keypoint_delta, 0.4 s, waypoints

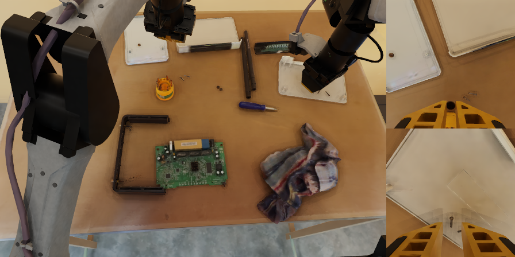R 306 535 389, -1 100 0, 80 0 60, 17. L -34 461 461, 4 96 29, 98 2 -21, 7. Camera 562, 2 90 44, 100 -2 0

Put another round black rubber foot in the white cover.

R499500501502500498502500498 L406520547509498503521500503
